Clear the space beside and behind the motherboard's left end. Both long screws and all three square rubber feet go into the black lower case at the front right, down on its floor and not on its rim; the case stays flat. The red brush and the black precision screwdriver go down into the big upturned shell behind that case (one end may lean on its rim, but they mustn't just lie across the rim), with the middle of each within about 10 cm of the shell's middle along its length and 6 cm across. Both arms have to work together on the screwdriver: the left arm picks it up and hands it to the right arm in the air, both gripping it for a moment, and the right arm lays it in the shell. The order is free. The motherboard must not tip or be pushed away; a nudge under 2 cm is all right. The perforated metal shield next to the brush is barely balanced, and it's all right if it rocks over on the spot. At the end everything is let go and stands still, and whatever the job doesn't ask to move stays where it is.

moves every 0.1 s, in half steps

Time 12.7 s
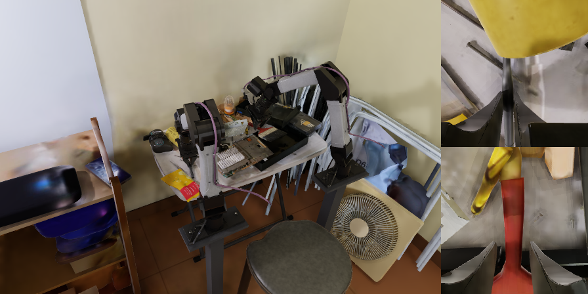C539 R545723559475589539582498557032 L470730506492594534596499526010

R496500505505496504500 L503516484494500499491
R498500505 L502516486494500499491
R503506503 L503516484492500499491
R501506503 L503516484492500499491
R502512501 L502516486494500499491
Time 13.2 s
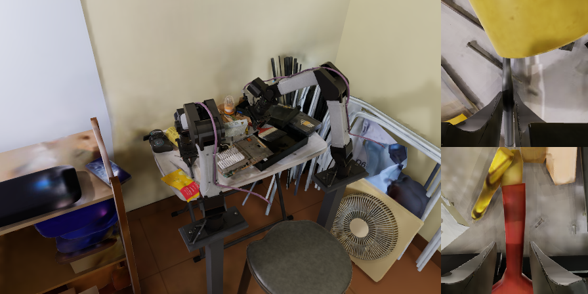C539 R545725560473587541582499557032 L470730506492594534596499526010

R502510501 L502516486494500499491
R504508502 L503516484492500499491
R504504502 L503516484492500499491
R502504501 L502516486494500499491
R502504501 L502516486494500499491
L503516484492500499491
R502502501 L503516484492500499491
R502504501 L502516486494500499491
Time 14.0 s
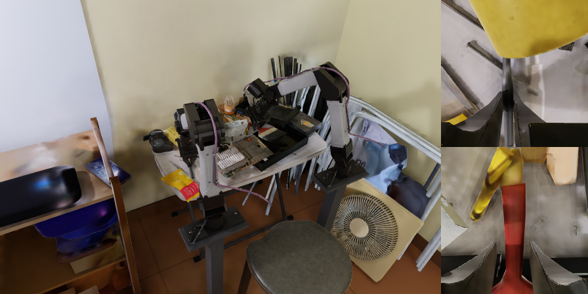C539 R545726560473587541582499557032 L470730506492594534596499526010

L503516484494500499491
L503516484492500499491
L503516484492500499491
R502508501 L502516486494500499491
R502514501 L502516486494500499491
R503514499 L503516484492500499491
R503514499 L503516484492500499491
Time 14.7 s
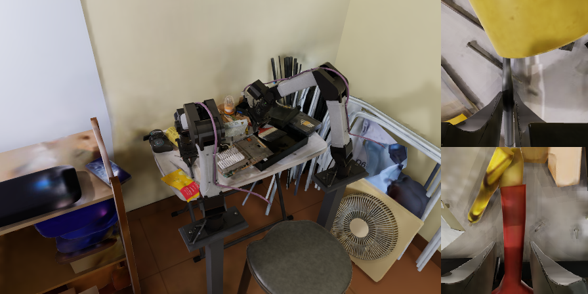C539 R545727560473587541581498558032 L470730506492594534596499526010

R503514499 L502516486494500499491
R502510501 L502516486494500499491
R503506499 L503516484492500499491
R500502500498500499468 L503516484492500499491
R500500500498500499468 L502516486494500499491
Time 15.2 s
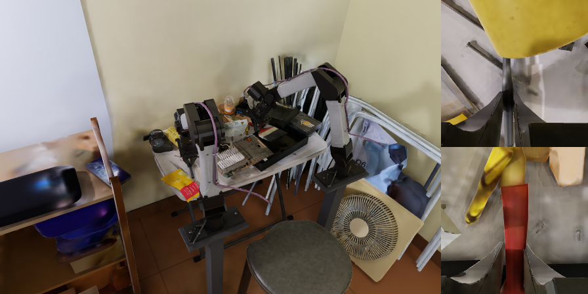C539 R545729559473587541581498558018 L470730506492594534596499526010

R500500500500500500483 L503516484494500499491
R500500500500500500483 L503516484492500499491
R500500500498500499483 L503516484492500499491
L502516486494500499491
L502516486494500499491
L503516484492500499491
L503516484492500499491
L502516486494500499491
L502516486494500499491
L503516484492500499491
L503516484492500499491
L502516486494500499491
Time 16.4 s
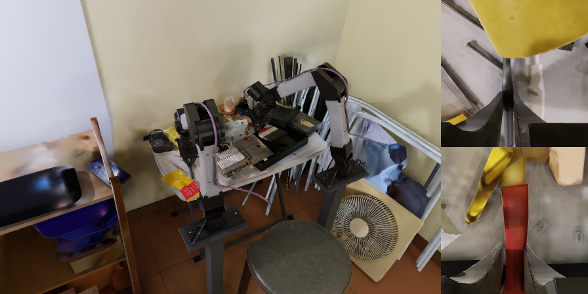C539 R545729559473588540581498558018 L470730506492594534596499526010

L502516486494500499491
L503516484494500499491
R486472511505500509490 L503516484492500499491
R475444522511500516490 L503516484492500499491
R475440522501500507490 L502516486494500499491
R478438521492500499490 L502516486494500499491
R477444522483502494490 L503516484492500499491
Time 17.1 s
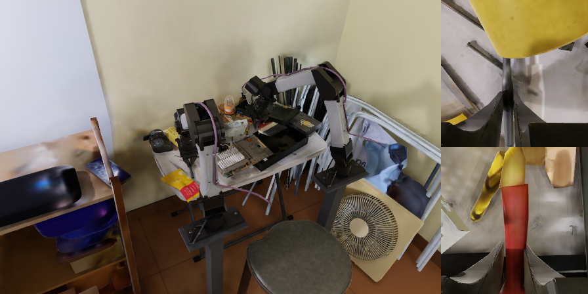C539 R544723561478591536581497558018 L470730506492594534596499526010

R478458519476500489490 L503516484492500499491
R487458505483500494490 L502516486494500499491
R492454494494500504490 L502516486494500499491
R494418493500498509490 L503516484492500499491
R491382500506498511490 L503516484492500499491
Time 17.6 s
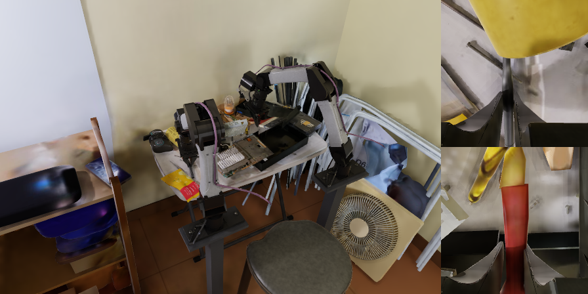C539 R546718559488597522581496558018 L470730506492594534596499526010

R486366531512496518490 L502516486494500499491
R491374555515494520490 L502516486494500499491
R507410573514492517490 L503516484492500499491
R513446585513490515490 L503516484492500499491
R518482583508486510490 L502516486494500499491
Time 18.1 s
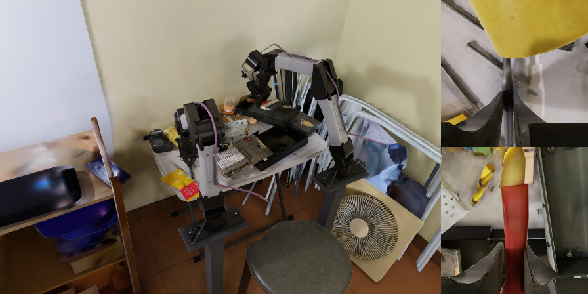C539 R547701571480594528581499559018 L470730506492594534596499526010

R519500579506484507490 L502516486494500499491
R517498580507484508490 L503516484492500499491
R513490583508484510490 L503516484492500499491
R512494582510484511490 L502516486494500499491
R513504578510484511490 L502516486494500499491
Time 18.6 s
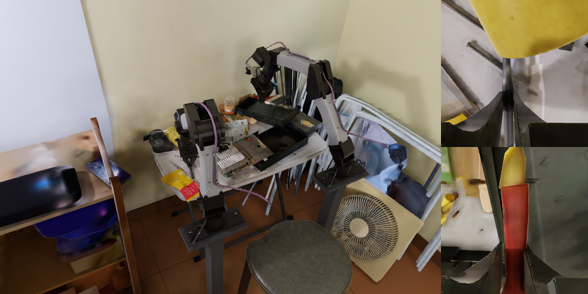C539 R553705588477593528577500563018 L470730506492594534596499526010

R507526567509484509490 L503516484492500499491
R502538560510484511490 L503516484492500499491
R497552540510484511490 L502516486494500499491
R499562517507484508490 L502516486494500499491
R502548496500488504490 L503516484492500499491
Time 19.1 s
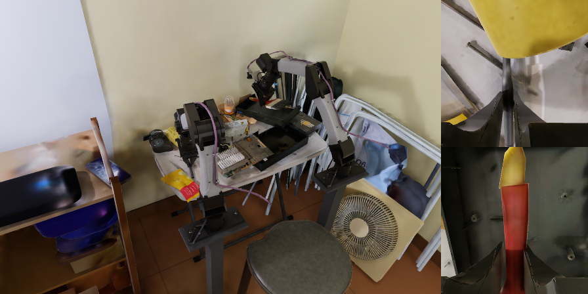C539 R555718598471591530573500568018 L470730506492594534596499526010

R499536493500490504490 L503516484492500499491
R494528499506494507490 L503516484494500499491
R497534497502496505490 L502516486494500499491
R501516494 L503516484492500499491
R498508499504496506490 L503516484492500499491
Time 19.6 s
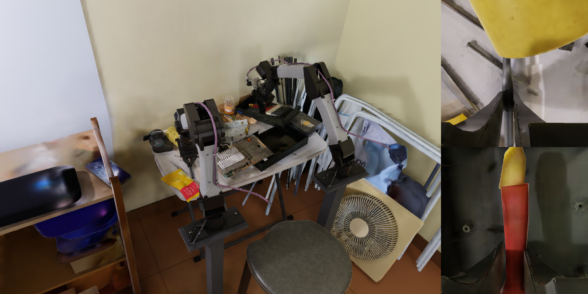C539 R555726598469590530571501570018 L470730506492594534596499526010

R500514496503496503490 L502516486494500499491
R504520491 L502516486494500499491
R509524484 L503516484492500499491
R512528483 L503516484492500499491
R513534480 L502516486494500499491
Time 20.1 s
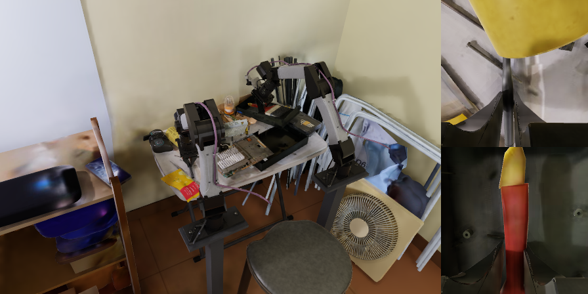C539 R554726599467588533571500571018 L470730506492594534596499526010

R514540478 L502516486494500499491
R515542476493500497490 L503516484492500499491
R515542476493500497490 L503516484492500499491
R515542476491500496490 L502516486494500499491
R515542476489500495490 L502516486494500499491
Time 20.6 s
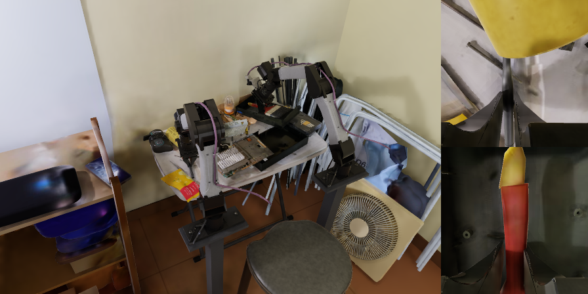C539 R554726599465587535570499571018 L470730506492594534596499526010

R515542476489500495490 L503516484492500499491
R515542476489500495490 L503516484492500499491
R515542476489500495490 L502516486494500499491
R515542476489500495490 L502516486494500499491
R515542476489500495490 L503516484492500499491
R515542476489500495490 L503516484492500499491
R515542476489500495490 L503516484494500499491
R507502490495500498515 L496490500499500502491
R498460504501500503515 L491464516506500505491
R495436511503500503513 L496454505496500498491
R489416524510500507500 L502444495487500494491
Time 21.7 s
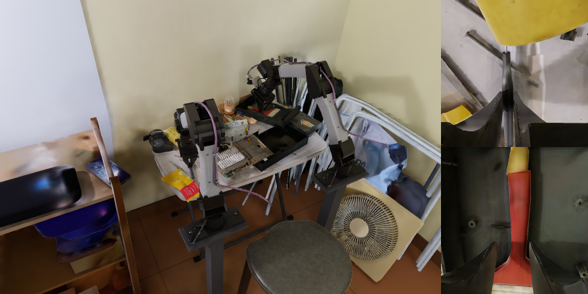C539 R554722598466589532570501571032 L471728503494596528596499527010

R487398520511500509500 L499416508
R489394506507502510500 L495398520505500498491
R484396486501504518500 L494374524519496487491
R477398472497506525500 L495352526530492476491
R475398454493508530500 L508342536538490469491
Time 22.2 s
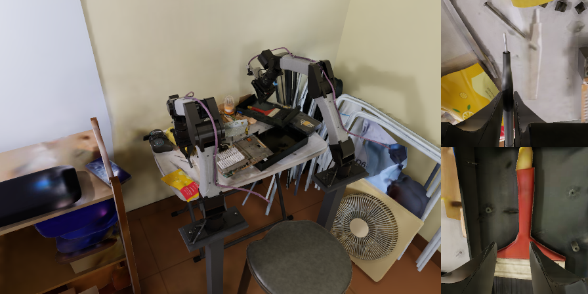C539 R553711595465589529571506570032 L469712502501597525594491532010

R468378449495508535500 L526344549542492466491
R463368442496508538500 L548372559538494464491
R459376431494508539500 L559394559535494465491
R456396423490508537500 L570418564531494466491
R452414411486506535500 L578432566526494466491
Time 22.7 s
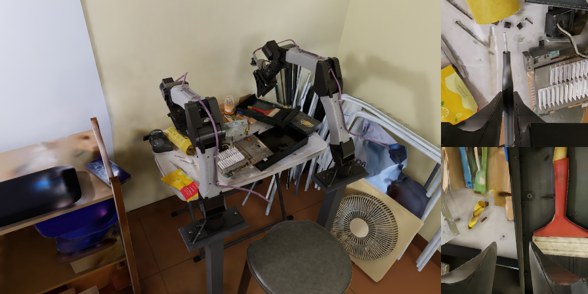C539 R549696586452584526574522564032 L474695511515590541588469536010

R448430406484506535500 L584444571526494466491
R447436408484508535500 L583454574526494466491
R446442406485508533500 L583462570523492464491
R448446406485508533500 L585472564519494462491
R449450405484508535500 L588480559515494461491
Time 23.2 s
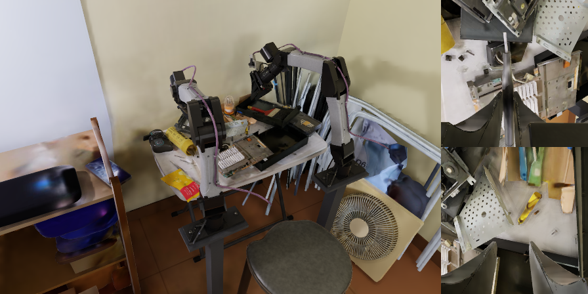C539 R539692571440578520572540557032 L485689526525578558580450533010

R450452405483508534500 L590486554512494459491
R453454404481508533500 L589488551512494459491
R453454404482508531500 L587488550512494459491
R455456405480508530500 L586494547509496460491
R455456405480508530500 L585502545507496459491
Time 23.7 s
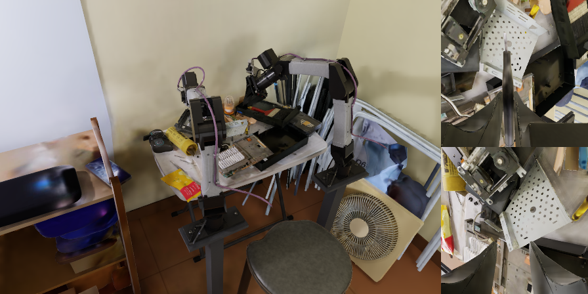C539 R528690555429569516566556549032 L498688539534563569566431530010

R457456406480510530500 L570526529501498468491
R459458405480510530500 L557546515497500477491
R464468409481508529500 L539546502493502486491
R470478421481508527500 L528532497495504491491
R481486439485508519500 L521514496498506495491
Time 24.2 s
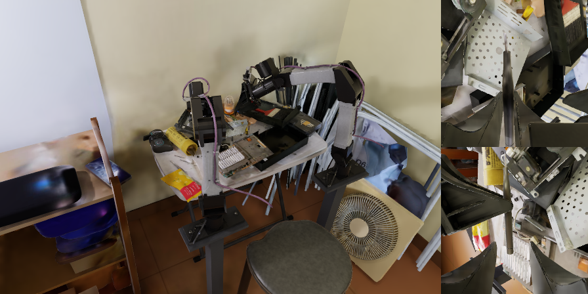C539 R519689540420559512558571540032 L504697543538560570558426532010

R491496457490508513500 L519500497502506496491
R497498472496506509500 L519496497502506496491
R501496478500504509500 L519494497502506496491
R501494483503504508500 L518494499502506496491
R503492484504502506500 L518492499502506496491
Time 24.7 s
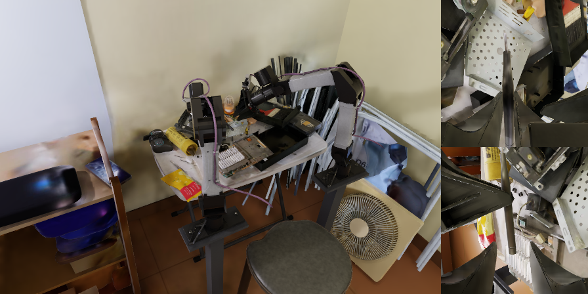C539 R517694536419558511558574535032 L504697543538560570558425533010

R502486486504502506500 L519494497502506496491
R502486490506502507500 L519494497502508496491
R501490492506502507500 L519494497502508496491
R504496491504502506500 L517494497502508496491
R502496490504502506500 L519492497502508496491
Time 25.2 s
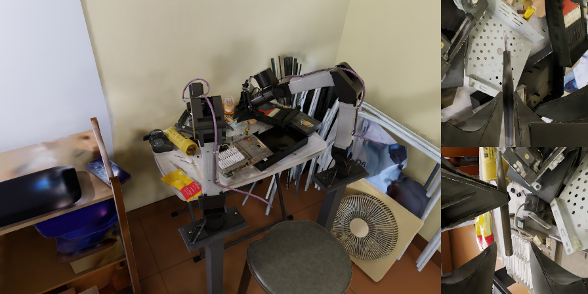C539 R517695536419557511557574535032 L504697543538560570558425533010

R502492490504502506500 L519492497502508496491
R502488490504502506500 L519492497502508496491
R502486490505502504500 L519492497502508496491
R502484490 L519492497502508496491
R501484492504500506500 L516492498503506499491
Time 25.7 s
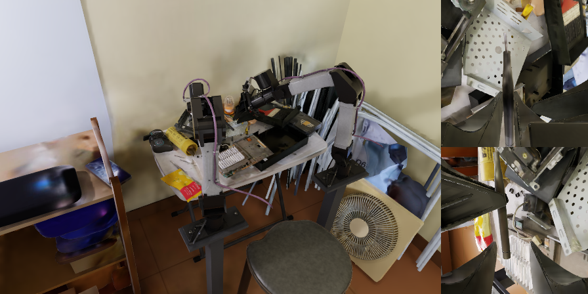C539 R517696535419557512557574535032 L505697543540560569558425532010

R503482493504500506500 L512492499
R503482493504500506500 L506494501
R503484493 L502494501
R503484493505502504500 L502494501
R503484493505502504500 L502494501
R503484493504500506500 L502494501
R503484493504500506500 L502494501
R503484493 L502494501
R503484493 L502494501
R503484493 L502494501
R503484493 L500494500
R503484493 L500494500
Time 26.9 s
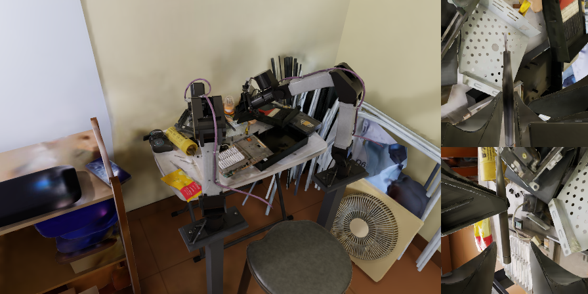C539 R517697535419557512557574535032 L506697542541560569558425531010

R503482493 L500494500
R501478494 L500496500
R499482497 L500494500
R500492500 L500496500
L500496500
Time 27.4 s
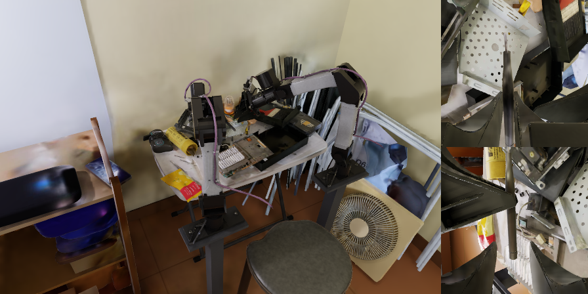C539 R518694535417555512555575536032 L506697542541560569558425531010

L500496500
L500496500
L497496501
L498496499
L498496499
L498496499
L498496499
L498496499
L500496500
R493510486 L500496500
R486518476 L498496499
R486524472 L498496499
R488524477 L498496499
R490524487 L498496499
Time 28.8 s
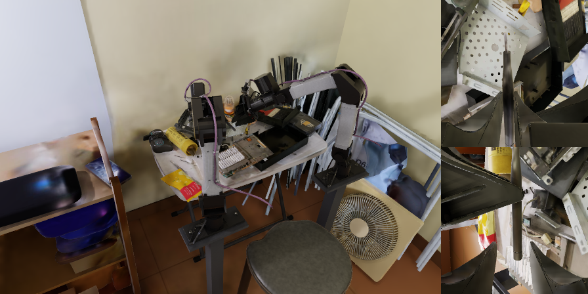C539 R515696530416553512554576537032 L506697542541560569558425531010

R492524490 L498496499
R493524492498502495500 L500496500
R493526492496502494500 L500496500
R493528492498502495500
R491532491
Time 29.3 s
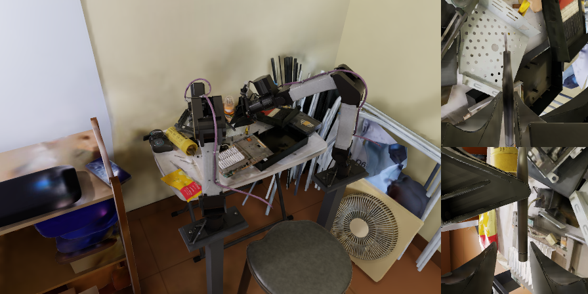C539 R513697528416553513553576538032 L506697542541560569558425531010

R493536492496502494500
R495534496496502494500
R495532496494500493500
R497530497494500493500
R497530497496500494500
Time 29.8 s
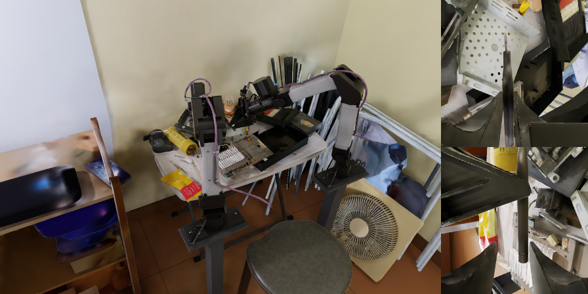C539 R513697527416552514554576537032 L506697542541559569558425530010

R496530498496500494468
R498530499496500494468
R495522496495496496485
R493518492495496496491 L502504501
R493518492495496496491
R493518492495496498491
R493518492495496498491
R494520493495496496491
R494518493495496496491
R493518492495496496491
R493518492495496498491
R493518492495496498491
R494520493495496496491
R493520492495496496491
R493518492495496496491
R493518492495496498491
R493518492495496498491
R494520493495496496491
R494520493495496496491
R493518492495496496491
R493518492495496498491
R493518492495496498491
R494518493495496496491
R494518493495496496491
R493518492495496498491
R493518492495496498491
R494518493495496496491
R493518492495496496491
R493518492495496498491
R493518492495496498491
R493518492495496498491
R492518494495496498491
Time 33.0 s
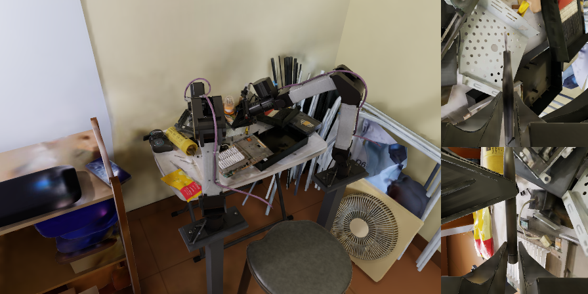C539 R514699528417554516556574537010 L506697542541559569558424530010

R492516494495496498491
R493514492495494498491
R492512494496494498491 L500494500
R492512494496494498491 L500494500
R493512492496494498491 L500494500500500500517
R493512492496496498491 L500494500500500500517
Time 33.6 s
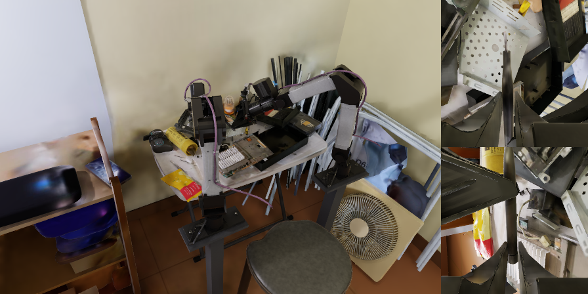C539 R514700528418554516556574536010 L507697542541560569558424531018

R492512494496496498491 L500494500500500500513
R493512497496496498491 L493494501
R495512498496496498491 L488494501
R495512498 L488494501
R494512499 L488466508510498502500
R494512499 L486436516518498504500
R496512500 L487436514518498504500
